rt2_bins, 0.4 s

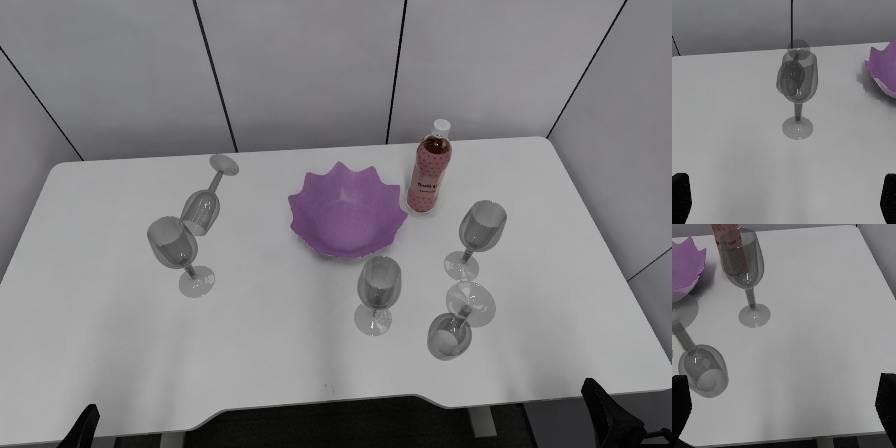R 103 -321 251, 86 -3 -51, -6 -100 -4, 99. L 117 296 274, 89 -7 -44, -9 -100 -2, 99. Camera 28 8 702, 57 -4 -82, -7 -100 0

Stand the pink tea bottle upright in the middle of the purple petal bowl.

0 156 131 128 137 146 126 0 128 128 128 128 128 128 0
